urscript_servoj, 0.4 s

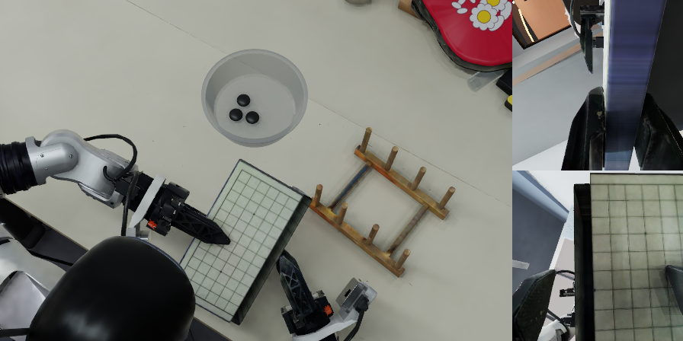R joints 3 -24 4 -11 95 47 40, 226 -44 145, 48 78 40, 35 25 -90, 82. L joints -33 85 -32 -28 44 -41 14, 199 31 181, 10 -96 -26, 35 28 -89, 15. Camera -19 -158 1076, 33 21 -92, 53 -85 0
servoj([0.0520, -0.4103, 0.0722, -0.1859, 1.6508, 0.8192, 0.6949]) # right
rq_move(2) # right
servoj([-0.5717, 1.4861, -0.5587, -0.4816, 0.7707, -0.7177, 0.2465]) # left
rq_move(207) # left

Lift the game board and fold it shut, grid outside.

servoj([0.0561, -0.2862, 0.0964, -0.2799, 1.6165, 0.8396, 0.5868]) # right
rq_move(1) # right
servoj([-0.5757, 1.4866, -0.5613, -0.4799, 0.7720, -0.7225, 0.2376]) # left
rq_move(255) # left
